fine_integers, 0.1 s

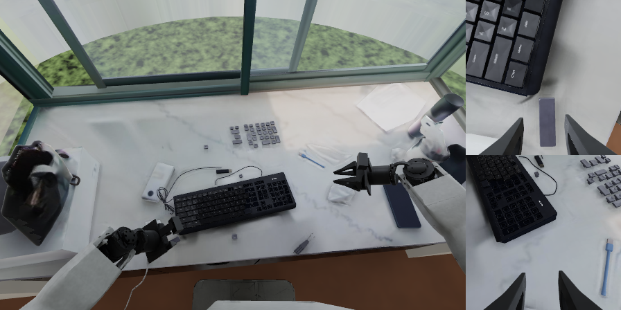R 473 -285 132, 19 80 -57, 97 -24 0, 28. L 290 259 40, 20 -37 -91, -88 -47 0, 36. Base. Head 0 61. Camera 162 58 826, 49 0 -87, 1 -100 0
47331,-28516,13235,-18651,-14641,-9703,2845,28981,25949,3963,24583,-14725,5470,3644,0,0,0,5,10568

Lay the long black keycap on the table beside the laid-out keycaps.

47325,-28510,13235,-18652,-14638,-9702,2813,28869,25790,3366,24683,-14579,5507,3573,-31,15,-2,5,10568
